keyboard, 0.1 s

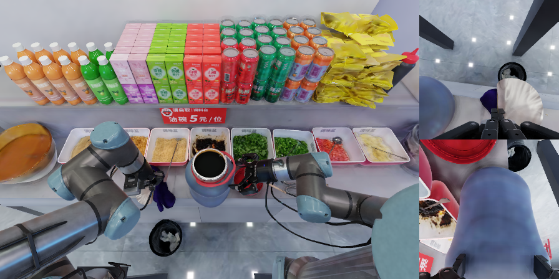R 78 681 292, -80 58 14, -17 0 -99, 88. L -211 686 248, 11 99 -6, -99 10 -12, 2. Camera 882, 0 83 55, 100 0 0

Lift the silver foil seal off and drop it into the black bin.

L> a14 f15 s12 k1 e1 j1 x2
